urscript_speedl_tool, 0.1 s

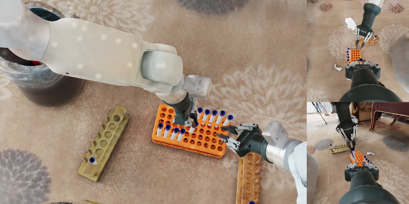R 187 1008 326, -53 71 46, 66 0 76, 24. L 111 977 338, 33 94 -9, -28 0 -96, 15. Camera 1212, 0 92 38, 100 0 0

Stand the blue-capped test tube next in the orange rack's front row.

speedl(in_tool([0.012, 0.002, 0.013, 0.00, 0.00, 0.00]), a=5) # right
rq_move(192) # right
speedl(in_tool([0.044, -0.037, 0.016, 0.00, 0.00, 0.00]), a=5) # left
rq_move(255) # left
